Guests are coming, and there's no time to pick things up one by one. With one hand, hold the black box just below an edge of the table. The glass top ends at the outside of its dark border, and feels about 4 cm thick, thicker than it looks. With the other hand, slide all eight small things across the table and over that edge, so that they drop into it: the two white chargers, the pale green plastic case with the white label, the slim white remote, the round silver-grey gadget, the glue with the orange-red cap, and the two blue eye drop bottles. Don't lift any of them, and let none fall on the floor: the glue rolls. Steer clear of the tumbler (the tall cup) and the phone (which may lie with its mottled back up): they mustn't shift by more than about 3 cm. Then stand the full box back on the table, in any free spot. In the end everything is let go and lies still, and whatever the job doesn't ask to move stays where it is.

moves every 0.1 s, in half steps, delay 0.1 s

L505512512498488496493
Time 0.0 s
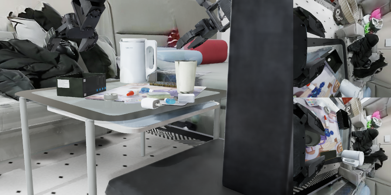C511 R533505554434559547559501581083e635433472 L433506494452560564580500560082e518456392

L512524526494474492493
L526534547493464486482
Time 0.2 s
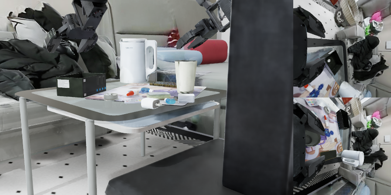C511 R533505554434559547559501581083e635433472 L432507495448561559576501565081e520457396

L528538556493458486485e496528574
L531540562493456486478e463528560
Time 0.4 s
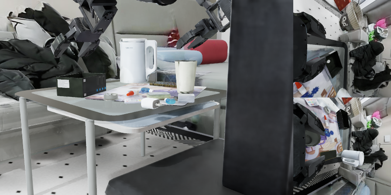C511 R533505554434559547559501581083e635433472 L434511498442565549565500576072e522459404

L531542562492458485484
L525532559495464488482
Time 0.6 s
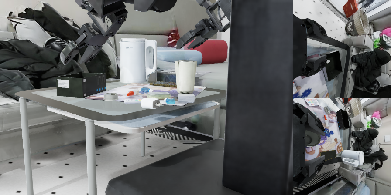C511 R533505554434559547559501581083e635433472 L437516503438570535550501587060e519462410

L519524551498470490488e454516552
L510512531500486494493e468508525
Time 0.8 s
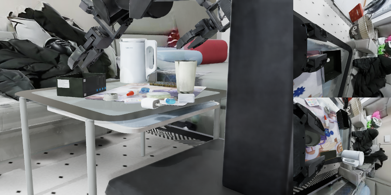C511 R533505554434559547559501581083e635433472 L439519508437573526538500592050e515464416

L502502515
hold
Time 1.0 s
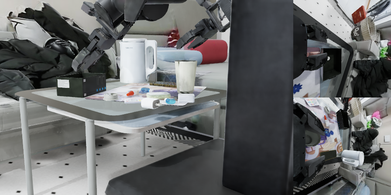C511 R533505554434559547559501581083e635433472 L440520510438574523535500594046e512465418

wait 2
L489514506
L476528509
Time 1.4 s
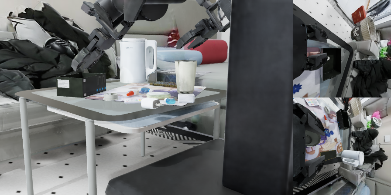C511 R533505554434559547559501581083e635433472 L440521511438574524535500594046e511465419

L461542511499500501491e448506505
L450548514499500501491e432504507
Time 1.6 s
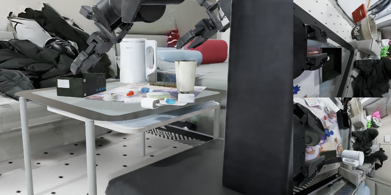C511 R533505554434559547559501581083e635433472 L437524512438575524536500593045e508465420

L467532511499502501493
L475524513501500501489
